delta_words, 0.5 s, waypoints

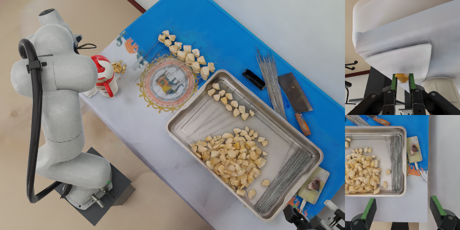R 404 984 -56, 30 89 34, 76 -1 -65, 90. L -412 1337 531, 21 85 -48, 90 3 44, 23. Camera 1363, 0 97 26, 100 0 0

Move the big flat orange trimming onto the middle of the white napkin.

L right 7 down 5 away 1 tipaway 2 ccw 2 close 23
